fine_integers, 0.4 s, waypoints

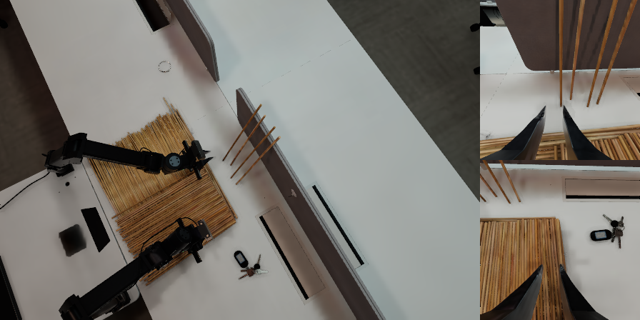R 406 -253 123, 57 -2 -82, -1 -100 1, 25. L 573 10 113, 90 -9 -44, -8 -100 3, 25. Camera 542 -332 1303, 11 22 -97, 87 -49 -1
40566,-25256,12327,29884,-174,9268,2537,57323,1042,11273,26016,-784,16253,2529

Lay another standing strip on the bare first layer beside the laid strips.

43088,-27741,13003,29563,31,10450,2620,59995,-37,10551,25492,-873,16858,2558
